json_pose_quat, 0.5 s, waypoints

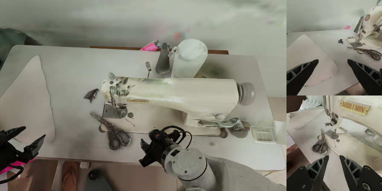R 320 -7 100, 56 46 -69, 67 -74 5, 32. L 323 389 99, 79 -33 -53, -35 -94 6, 82. Camera 101 0 777, 50 2 -87, 4 -100 0
{"right": {"position": [0.320, -0.007, 0.100], "rotation": [0.121, -0.853, -0.340, -0.377], "gripper": 0.032}, "left": {"position": [0.323, 0.389, 0.099], "rotation": [0.112, 0.862, -0.141, 0.474], "gripper": 0.082}}

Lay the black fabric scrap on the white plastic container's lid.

{"left": {"position": [0.488, 0.273, 0.042], "rotation": [0.121, 0.872, -0.168, 0.444]}}
